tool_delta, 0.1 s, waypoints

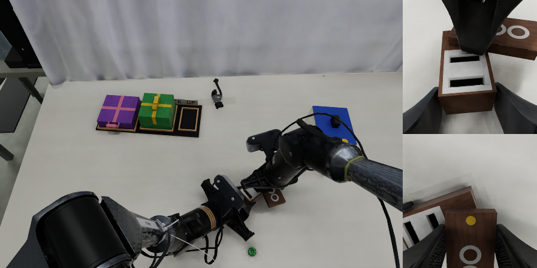R 165 602 257, -3 100 9, 96 0 30, 42. L 106 633 231, 70 49 52, 60 0 -80, 42. Camera 655, 0 83 56, 100 0 0

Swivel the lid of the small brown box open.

R501506500505500454490 L498499501500499501490
